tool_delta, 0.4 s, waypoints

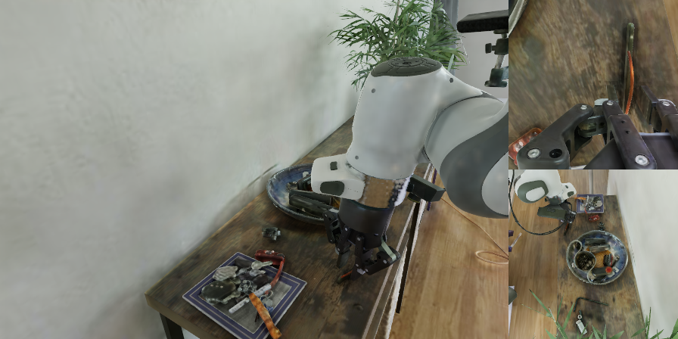R 139 395 411, -8 99 14, 55 16 -82, 27. Camera 421, -3 43 90, 100 7 0

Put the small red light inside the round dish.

R492488470499499492499
